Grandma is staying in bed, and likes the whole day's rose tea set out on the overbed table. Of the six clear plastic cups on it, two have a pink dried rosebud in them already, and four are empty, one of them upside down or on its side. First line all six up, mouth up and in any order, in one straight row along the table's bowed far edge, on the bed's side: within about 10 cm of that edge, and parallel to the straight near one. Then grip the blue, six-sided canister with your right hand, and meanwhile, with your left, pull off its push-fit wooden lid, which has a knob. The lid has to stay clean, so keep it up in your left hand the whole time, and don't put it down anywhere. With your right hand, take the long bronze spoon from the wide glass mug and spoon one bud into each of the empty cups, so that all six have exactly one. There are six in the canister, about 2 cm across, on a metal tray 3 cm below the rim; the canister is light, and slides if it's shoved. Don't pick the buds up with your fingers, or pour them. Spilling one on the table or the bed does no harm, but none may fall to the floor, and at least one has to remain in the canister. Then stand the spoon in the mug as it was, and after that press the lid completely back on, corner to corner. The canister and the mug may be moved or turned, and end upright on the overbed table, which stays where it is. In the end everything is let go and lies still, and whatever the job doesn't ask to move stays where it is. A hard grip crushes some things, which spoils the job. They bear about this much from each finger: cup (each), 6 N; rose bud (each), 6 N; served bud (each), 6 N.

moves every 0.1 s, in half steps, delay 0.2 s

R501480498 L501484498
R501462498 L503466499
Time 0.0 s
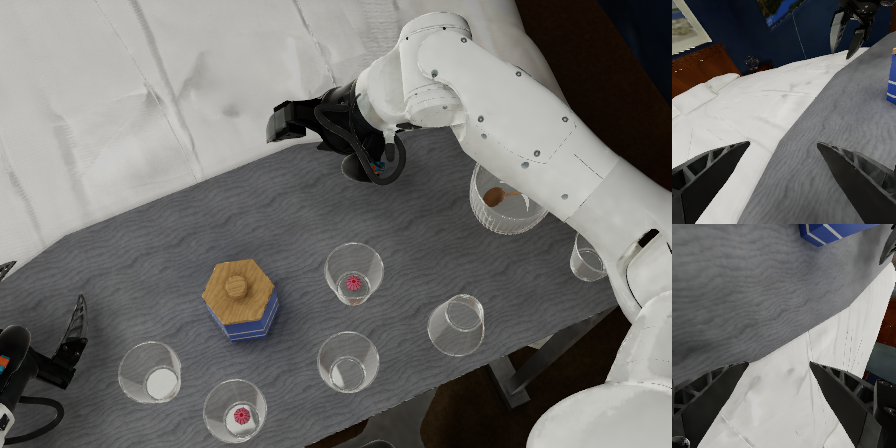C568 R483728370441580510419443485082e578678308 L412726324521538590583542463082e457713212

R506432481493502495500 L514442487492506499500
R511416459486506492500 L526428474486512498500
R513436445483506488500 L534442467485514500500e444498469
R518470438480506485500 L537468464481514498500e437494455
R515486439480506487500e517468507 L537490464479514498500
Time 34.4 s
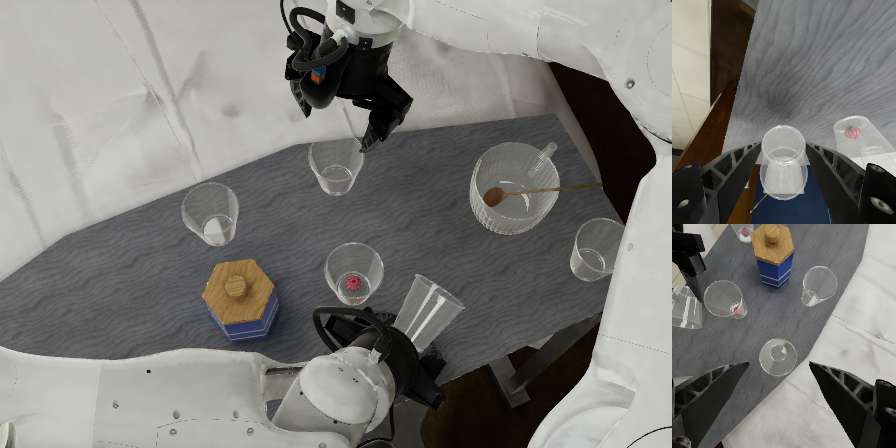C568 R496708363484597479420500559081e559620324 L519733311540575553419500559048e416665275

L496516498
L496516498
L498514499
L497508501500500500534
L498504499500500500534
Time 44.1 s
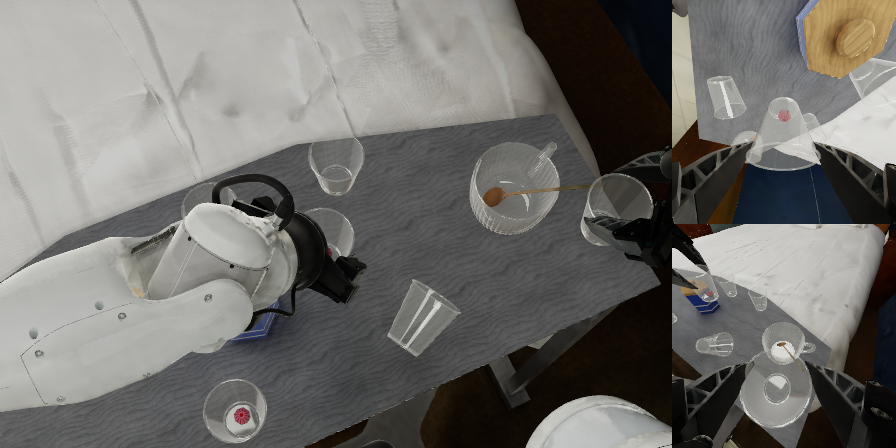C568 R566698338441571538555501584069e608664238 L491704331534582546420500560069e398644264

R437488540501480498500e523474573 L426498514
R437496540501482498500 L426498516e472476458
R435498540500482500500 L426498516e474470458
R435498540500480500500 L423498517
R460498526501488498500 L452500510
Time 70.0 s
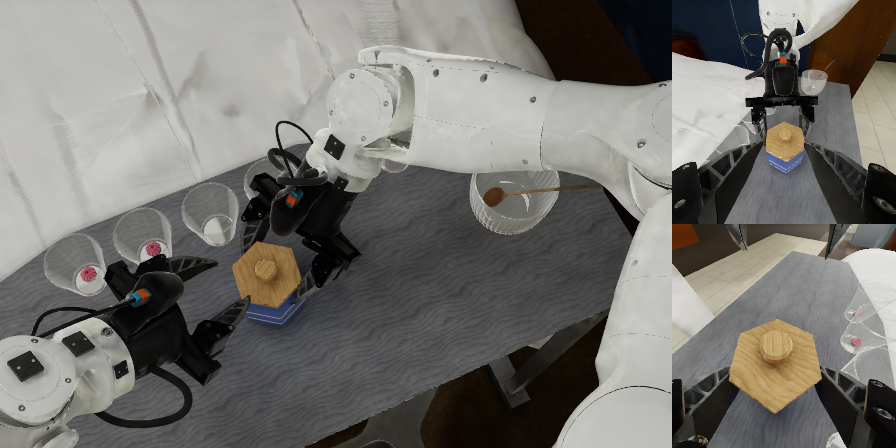C568 R476729324453571447426500567072e569650324 L468705316559557556569500428051e380645222

hold
hold
hold
L508516508
L517532516
L527548523
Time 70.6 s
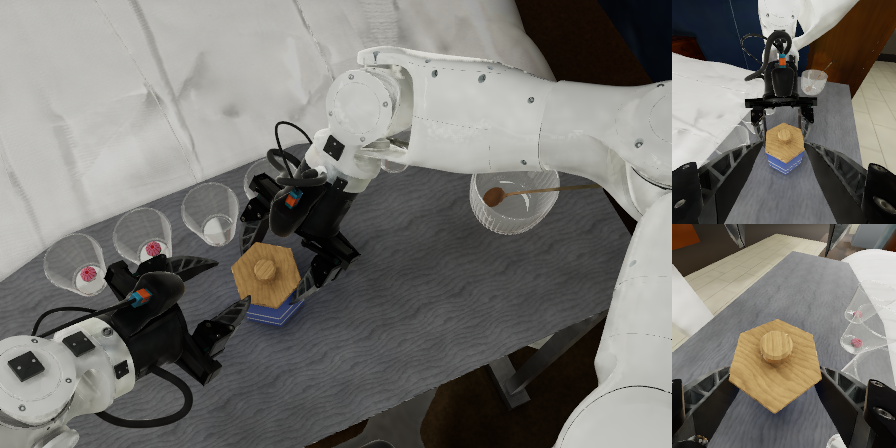C568 R476730324453571447426500567072e568650324 L468705317559557557569500428051e381645223

L533554529
L524540519
L519530517
L521526522
L516518513500500500460
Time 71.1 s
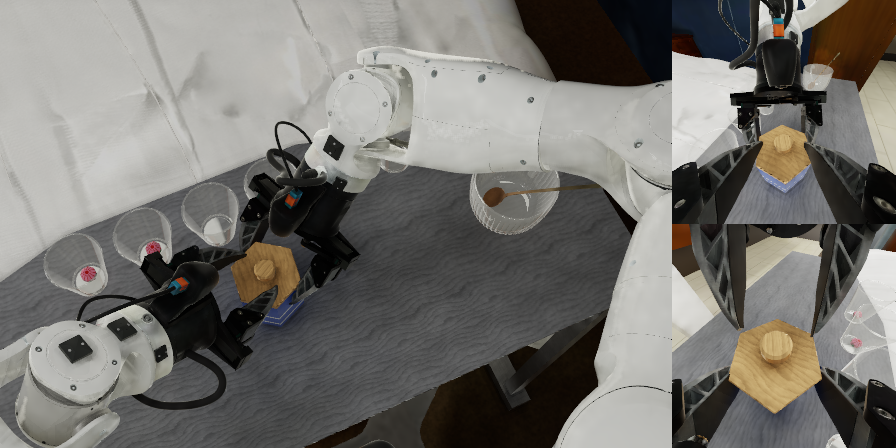C568 R476730324453570447426500567072e568650324 L474715322559557557569500428051e383649234

L505506504500500500460
L497502501500500500463
L498502499500500500477
L498500499499500502477
L498502499497500501477
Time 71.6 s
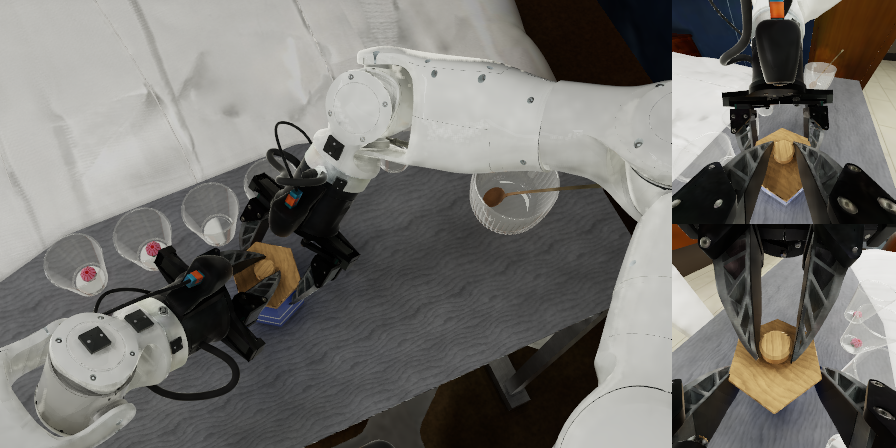C568 R476730324453570447426500567072e568650324 L477717325559557557569500428024e384651239

L498492499e499504493
L500484500e498502490
L494468493
L490458489
L485462489
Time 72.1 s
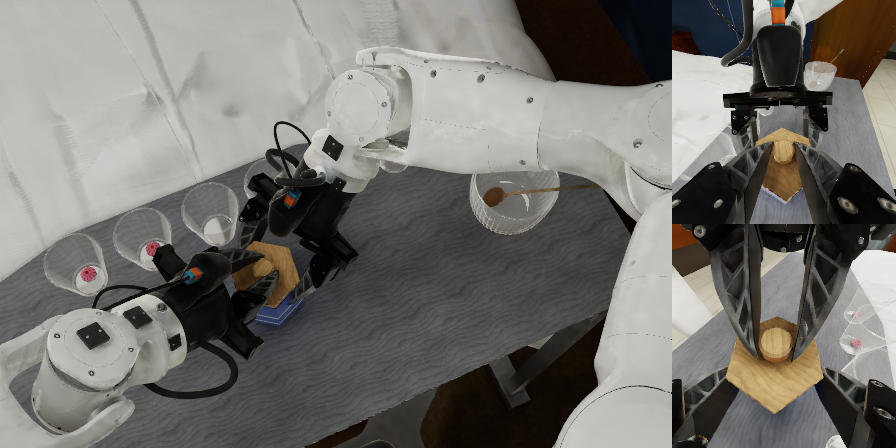C568 R475730324452570447426500567072e568650324 L476716324559558556569500427024e384651237

L485466489
L491480492
L496490498
hold
hold
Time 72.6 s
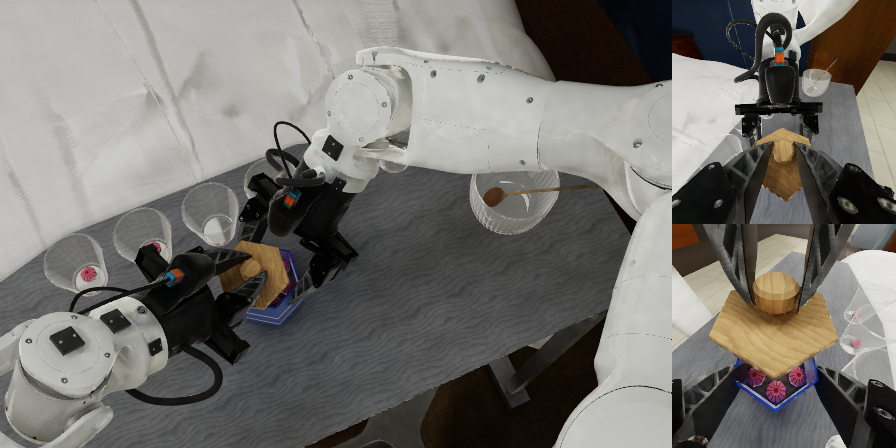C568 R475730324452570447426500567072e568650324 L474709322559558556569500427024e382648232

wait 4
R503500499500500500514 L487498490
R503500499500500500511 L471494481
R499500497500500500508 L453490473
R495496496 L443486467
R495496496 L448488469
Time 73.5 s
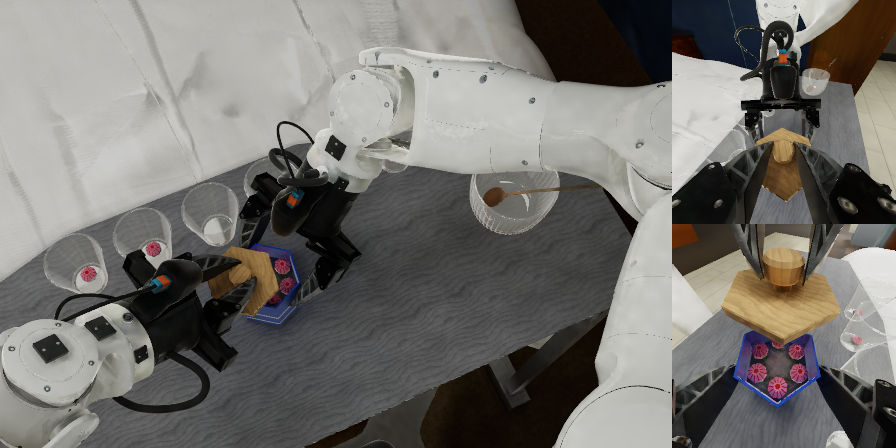C568 R476730324453571448426500567081e569650324 L470707319560558556569499427024e381647226

R496496498 L448488469
L445486466
L441486466
R504488506 L441484464
R510480511 L440484463
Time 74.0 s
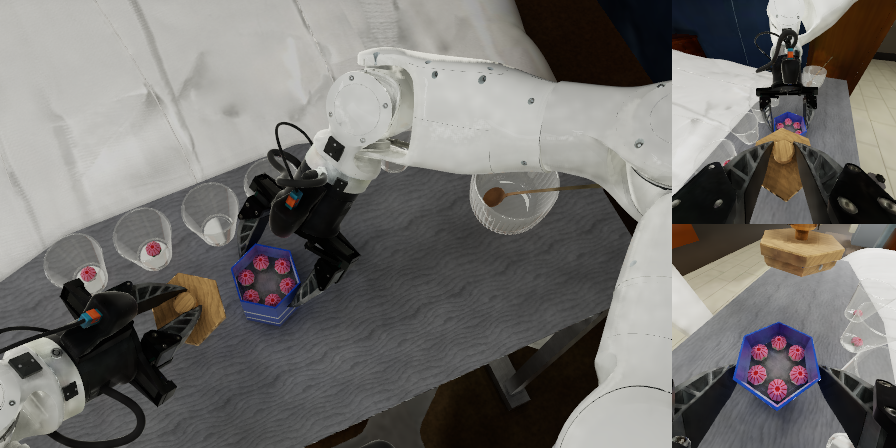C568 R476730324453571448426500567081e569650324 L456704310559558556569499427024e381644207

R513476514 L439484465
R517468521 L438484467
R521460527 L435484468
R520462528 L446488474
R534464528501506498460 L459490480
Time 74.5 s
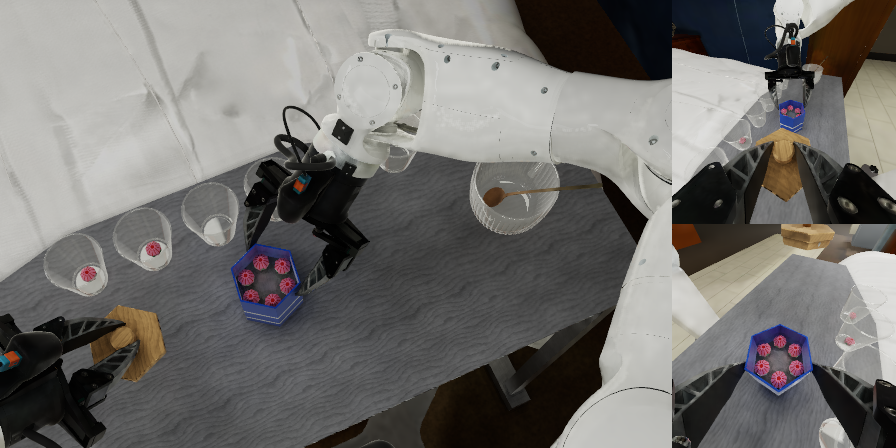C568 R479724327453571447426500567081e571648323 L442700300560558555568499427024e386644189

R548460529502510496460 L466492483
R542468524502508496467 L474494489
R549480519502514494486 L486498496e503488493
R562490513502520490500 L496500500e500488500
R572492516505524489500
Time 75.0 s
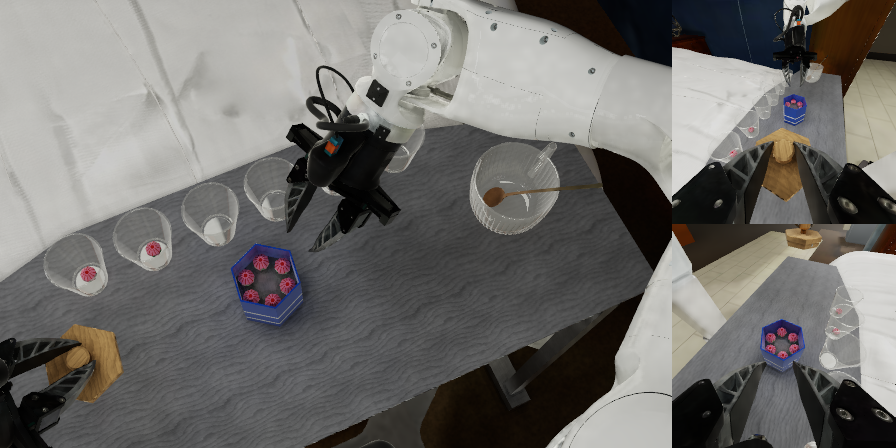C568 R487716333452572450429501571037e578643320 L433698295559558556569500427024e390644181

R572492514505524489500
R574490515504524491500
R570492515504524491500
R571492513502524490500
R573490512503524488500
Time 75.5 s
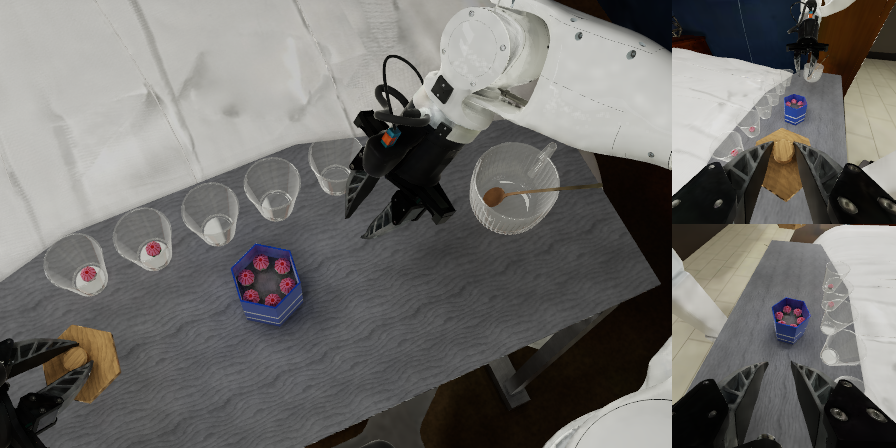C568 R504714336450578462445505583035e592641310 L433698295559558556569500428024e390643181

R569492512505524489500
R567490511504524491500
R572490514502524490500
R566490513504522491500
R566490513504524491500
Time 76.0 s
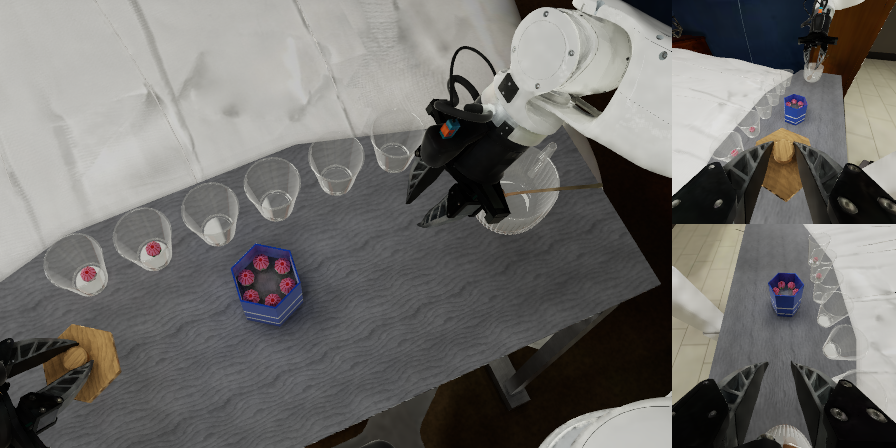C568 R521712339451584475464507593035e602640298 L433698295559558556569500428024e390643181

R571490511503526488500
R567490511504524491500
R565490511504522491500
R571490511503524488500
R567490511504522491500
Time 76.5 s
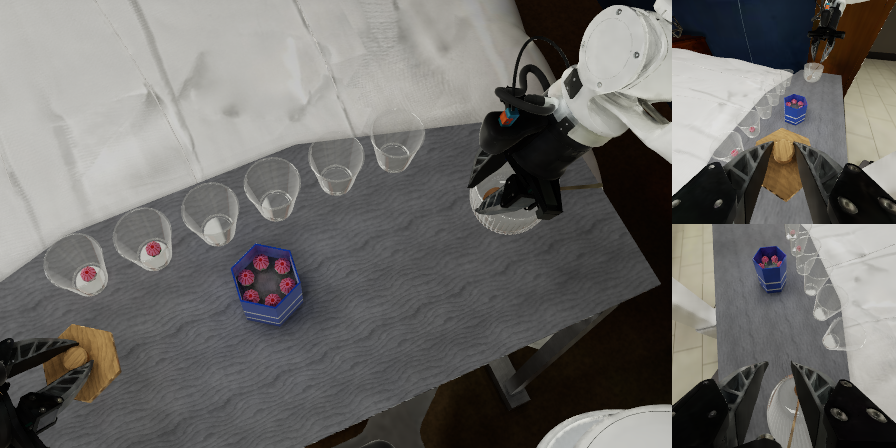C568 R537709342456589487484507599035e609641286 L433698295559558556569500428024e390643181

R567490511504522491500
R571492511502524490500
R567490511504524491500
R563492510504522491500e509488469
R553492508503518493500e507484475
